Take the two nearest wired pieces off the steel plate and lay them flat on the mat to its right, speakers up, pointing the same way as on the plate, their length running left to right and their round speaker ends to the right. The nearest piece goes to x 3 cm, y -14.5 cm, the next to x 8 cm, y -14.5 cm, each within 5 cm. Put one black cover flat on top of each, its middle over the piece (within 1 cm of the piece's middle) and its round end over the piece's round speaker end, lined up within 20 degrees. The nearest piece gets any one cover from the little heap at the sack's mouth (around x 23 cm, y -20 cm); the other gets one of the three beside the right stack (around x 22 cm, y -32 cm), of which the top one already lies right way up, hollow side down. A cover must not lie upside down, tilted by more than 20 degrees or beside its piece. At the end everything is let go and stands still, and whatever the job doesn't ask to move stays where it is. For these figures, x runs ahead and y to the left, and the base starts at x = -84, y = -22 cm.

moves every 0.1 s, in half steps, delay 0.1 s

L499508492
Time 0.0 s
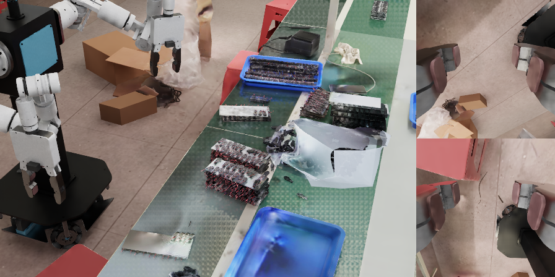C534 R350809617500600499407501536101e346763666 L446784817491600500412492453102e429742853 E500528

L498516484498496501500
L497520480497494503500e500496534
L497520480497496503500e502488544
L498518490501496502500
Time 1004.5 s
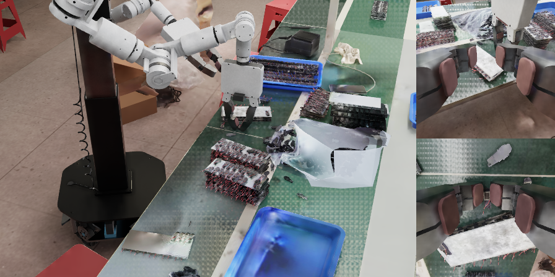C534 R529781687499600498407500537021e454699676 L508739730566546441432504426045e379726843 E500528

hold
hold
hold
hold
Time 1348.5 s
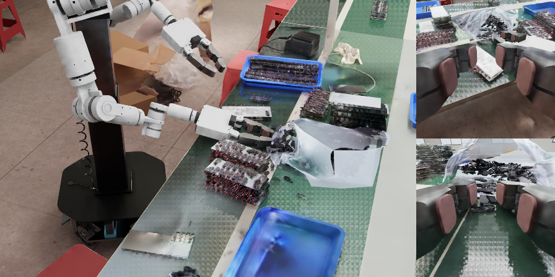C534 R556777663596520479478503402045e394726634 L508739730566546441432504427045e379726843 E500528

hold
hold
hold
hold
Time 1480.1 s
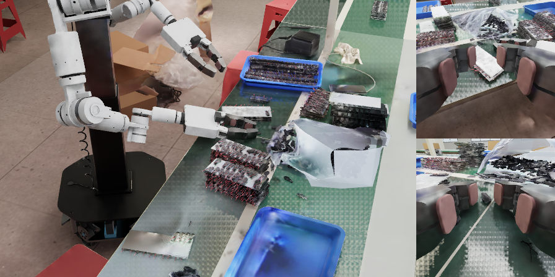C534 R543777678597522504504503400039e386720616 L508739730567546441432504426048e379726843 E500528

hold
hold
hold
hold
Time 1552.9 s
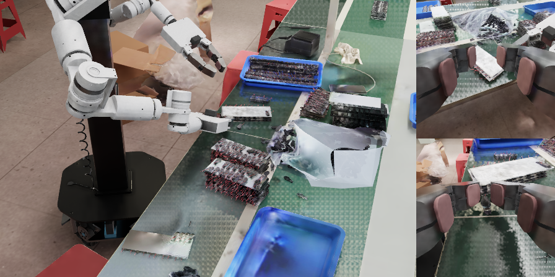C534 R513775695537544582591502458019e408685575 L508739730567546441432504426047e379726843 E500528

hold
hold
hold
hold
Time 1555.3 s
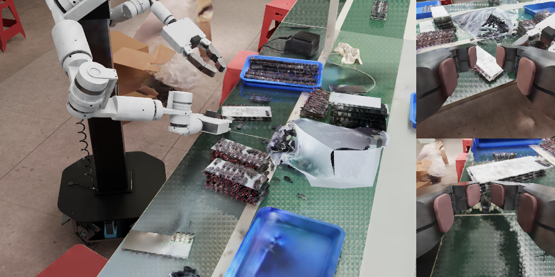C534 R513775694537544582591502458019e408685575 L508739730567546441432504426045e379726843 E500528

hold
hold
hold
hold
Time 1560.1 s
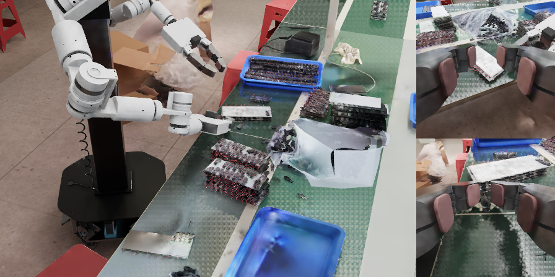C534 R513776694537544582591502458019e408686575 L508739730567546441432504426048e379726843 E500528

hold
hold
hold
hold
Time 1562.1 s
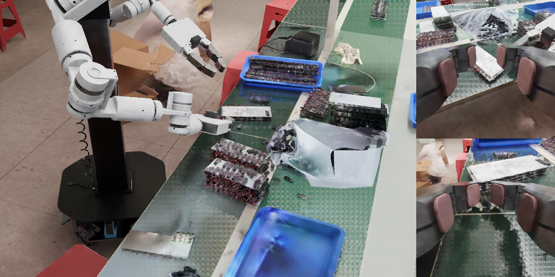C534 R513776694537544582591502458019e408686575 L508739730567546441432504426047e379726843 E500528

hold
hold
hold
hold
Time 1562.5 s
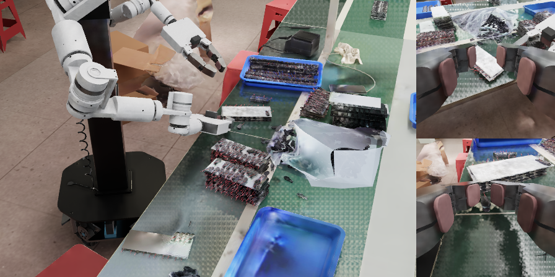C534 R513776694537544582591502458019e408686575 L508739730567546441432504426046e379726843 E500528

hold
hold
hold
hold
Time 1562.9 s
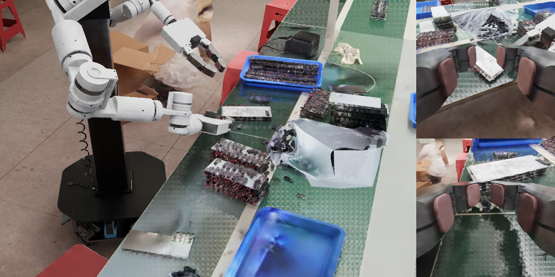C534 R513776694537544582591502458019e408686575 L508739730567546441432504426046e379726843 E500528

hold
hold
hold
hold
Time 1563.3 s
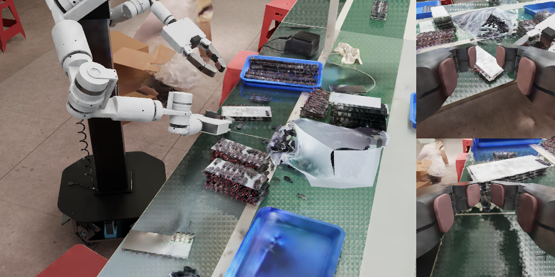C534 R513776694537544582591502458019e408686575 L508739730567546441432504426046e379726843 E500528

hold
hold
hold
hold
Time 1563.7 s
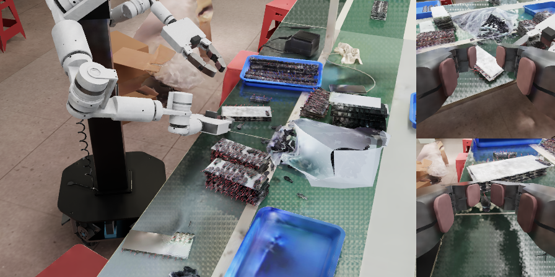C534 R513776694537544582591502458019e408686575 L508739730567546441432504426045e379726843 E500528

hold
hold
hold
hold
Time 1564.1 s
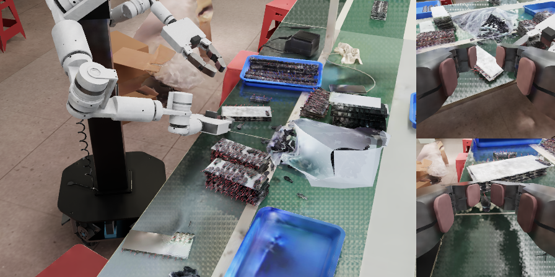C534 R513776694537544582591502458019e408686575 L508739730567546441432504426045e379726843 E500528

hold
hold
hold
hold
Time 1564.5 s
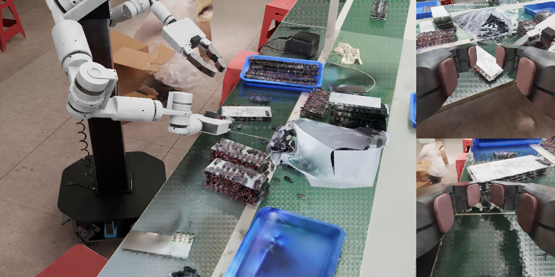C534 R513776694537544582591502458019e408686575 L508739730567546441432504426045e379726843 E500528

hold
hold
hold
hold
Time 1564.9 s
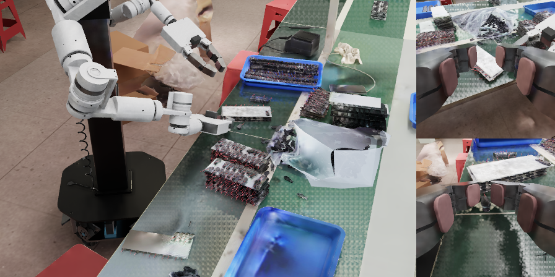C534 R513776694537544582591502458019e408686575 L508739730567546441432504426045e379726843 E500528

hold
hold
hold
hold
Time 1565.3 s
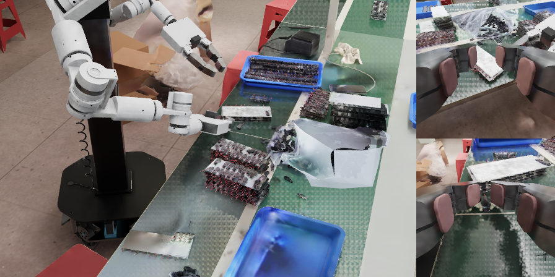C534 R513776694537544582591502458019e408686575 L508739730567546441432504426045e379726843 E500528

hold
hold
hold
hold
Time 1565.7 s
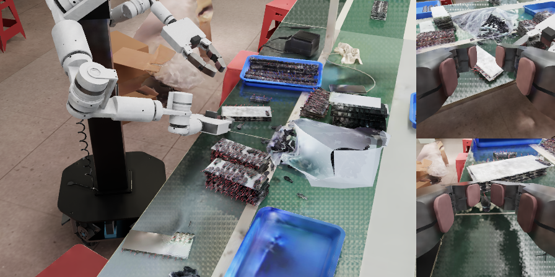C534 R513776694537544582591502458019e408686575 L508739730567546441432504426046e379726843 E500528

hold
hold
hold
hold
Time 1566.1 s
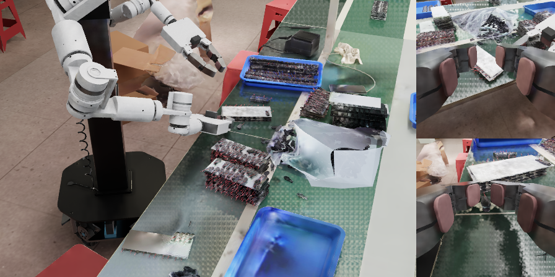C534 R513776694537544582591502458019e408686575 L508739730567546441432504426046e379726843 E500528

hold
R502500500
R504500502
R503500504
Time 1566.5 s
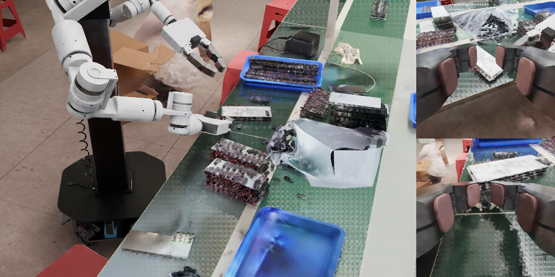C534 R513776694537544582591502458019e408686575 L508739730567546441432504426046e379726843 E500528

R502500502
R502502500
R500504500
R498504500
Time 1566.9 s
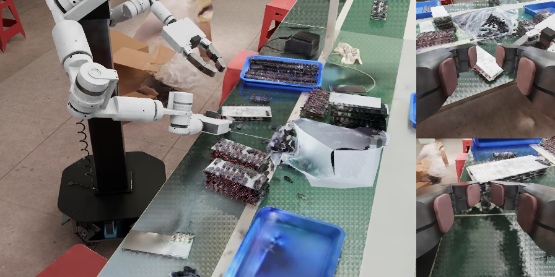C534 R514776695537544582591502458019e408686576 L508739730567546441432504426046e379726843 E500528

R498504500
R498504500
hold
hold
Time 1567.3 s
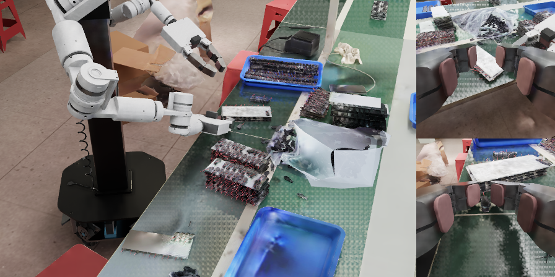C534 R514776695537544582591502458019e408686576 L508739730567546441432504426047e379726843 E500528

hold
hold
hold
hold
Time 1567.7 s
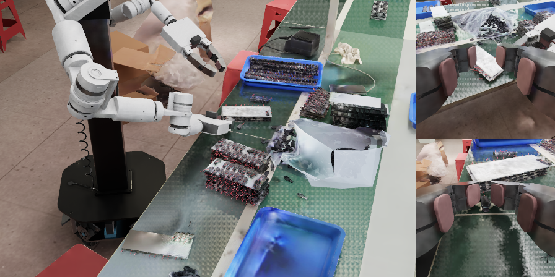C534 R514776695537544582591502458019e408686576 L508739730567546441432504426047e379726843 E500528

hold
hold
hold
hold
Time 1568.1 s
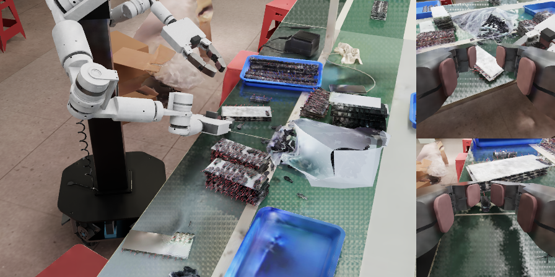C534 R514776695537544582591502458019e408686576 L508739730567546441432504426047e379726843 E500528

hold
hold
hold
hold
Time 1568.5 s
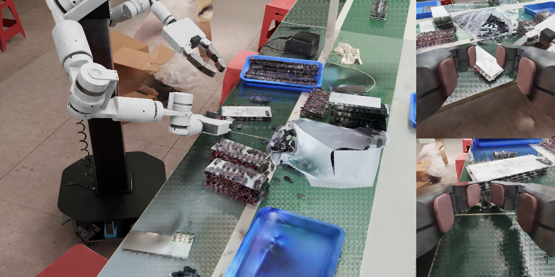C534 R514776695537544582591502458019e408686576 L508739730567546441432504426048e379726843 E500528

hold
hold
hold
hold
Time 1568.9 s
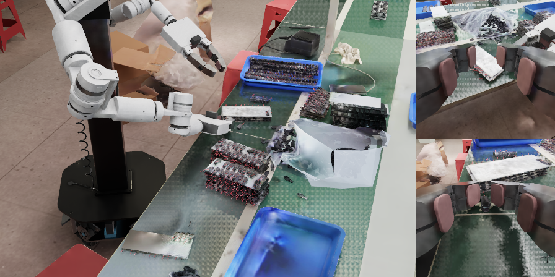C534 R514776695537544582591502458019e408686576 L508739730567546441432504426048e379726843 E500528

hold
hold
hold
hold
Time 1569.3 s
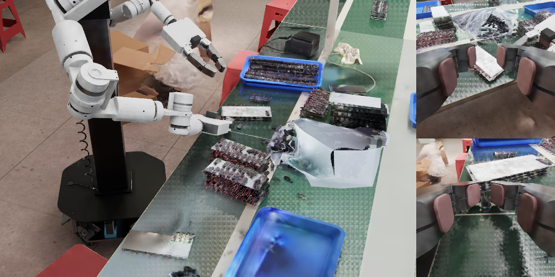C534 R514776695537544582591502458019e408686576 L508739730567546441432504426048e379726843 E500528

hold
hold
hold
hold
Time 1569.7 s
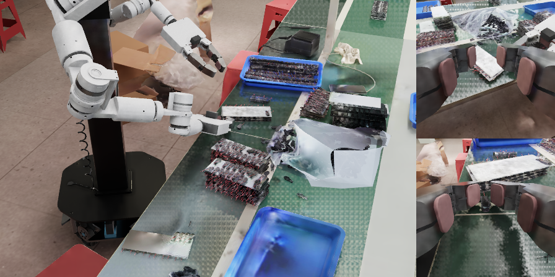C534 R514776695537544582591502458019e408686576 L508739730567546441432504426047e379726843 E500528

hold
hold
hold
hold
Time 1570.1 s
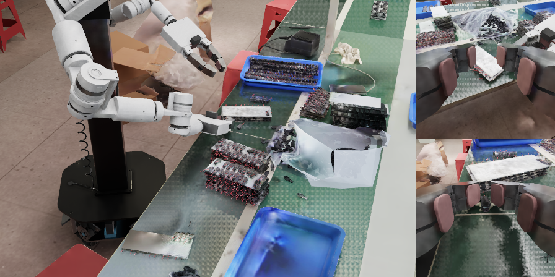C534 R514776695537544582591502458019e408686576 L508739730567546441432504426047e379726843 E500528

hold
hold
hold
hold
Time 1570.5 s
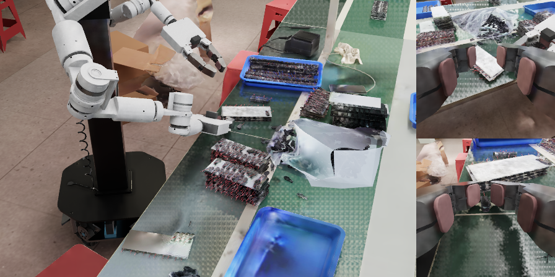C534 R514776695537544582591502458019e408686576 L508739730567546441432504426047e379726843 E500528

hold
hold
hold
hold
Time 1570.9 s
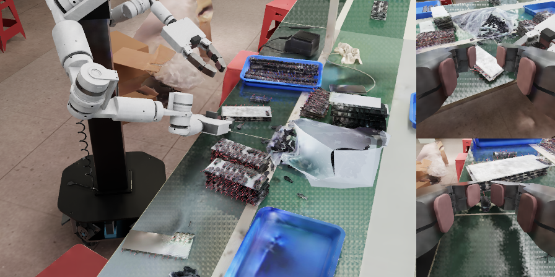C534 R514776695537544582591502458019e408686576 L508739730567546441432504426048e379726843 E500528

hold
hold
hold
hold
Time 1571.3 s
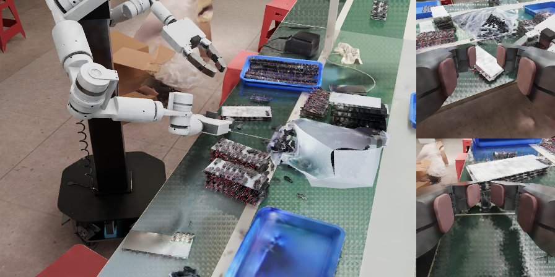C534 R514776695537544582591502458019e408686576 L508739730567546441432504426046e379726843 E500528

hold
hold
hold
hold
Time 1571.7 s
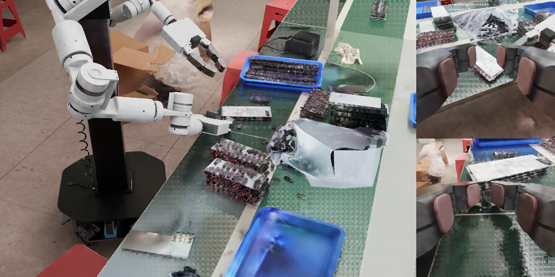C534 R514776695537544582591502458019e408686576 L508739730567546441432504426046e379726843 E500528

hold
hold
hold
hold
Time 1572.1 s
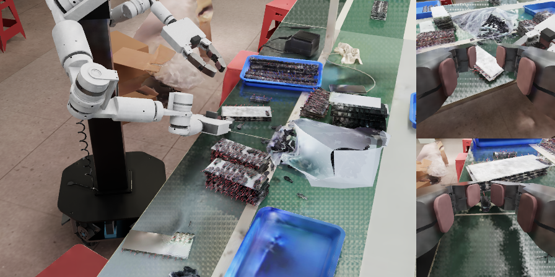C534 R514776695537544582591502458019e408686576 L508739730567546441432504426046e379726843 E500528

hold
hold
hold
hold
